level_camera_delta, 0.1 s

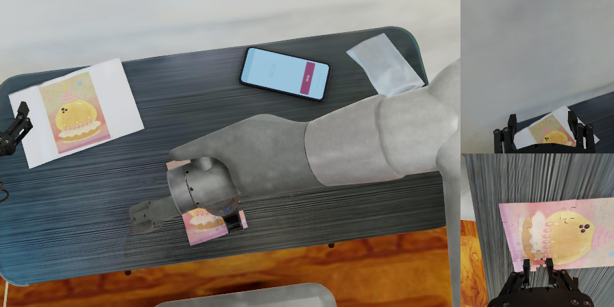R 3 950 178, 13 99 4, -29 0 96, 22. L -327 732 279, 14 28 95, 99 1 -15, 70. Camera 964, 0 96 28, 100 0 0

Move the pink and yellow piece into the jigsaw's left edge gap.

R501501501500500500494
